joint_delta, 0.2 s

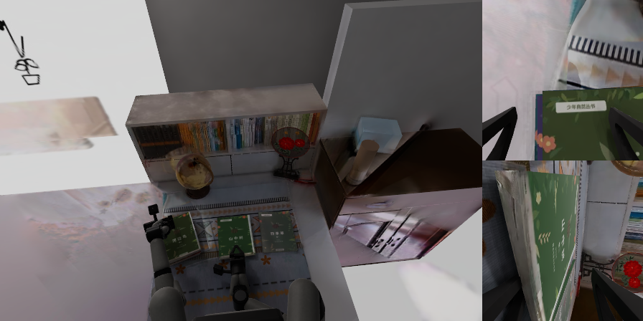R joints 10 22 -55 -103 -78 54 2, 421 -4 37, 96 2 -29, 29 0 96, 61. L joints -9 8 17 -92 9 59 -1, 582 365 79, 65 16 -74, 26 -96 3, 90. Camera -113 -13 1204, 70 -4 -71, -8 -100 -3

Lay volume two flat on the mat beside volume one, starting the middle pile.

R482509484478498521436501 L500500500500500500500499
